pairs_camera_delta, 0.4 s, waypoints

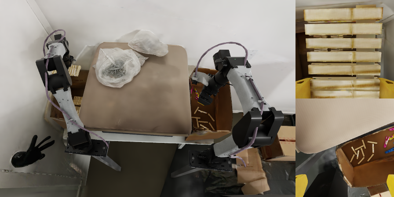R 275 -28 829, -21 39 90, 44 -78 44, 93. L -513 -184 1060, -36 34 87, 10 -91 40, 72. Camera 1281, 2 -46 -89

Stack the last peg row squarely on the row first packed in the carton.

R: position x=+0 y=+0 z=+0 rotation rx=+0.0 ry=-0.1 rz=+0.0 grip=+1 | L: position x=-12 y=+101 z=+158 rotation rx=-3.0 ry=+2.7 rz=+0.2 grip=-5
